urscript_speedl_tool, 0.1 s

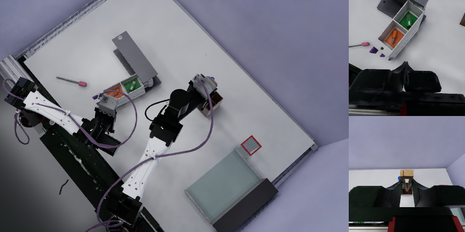R 125 1035 350, 74 19 65, 66 2 -75, 25. L -239 1230 299, 31 61 73, 92 0 -40, 0. Camera 1356, 0 97 23, 100 0 0

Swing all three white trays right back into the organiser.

speedl(in_tool([0.000, 0.000, 0.000, 0.00, 0.00, 0.00]), a=5) # right
rq_move(212) # right
speedl(in_tool([-0.080, 0.008, 0.052, -0.03, 0.01, 0.01]), a=5) # left
rq_move(255) # left
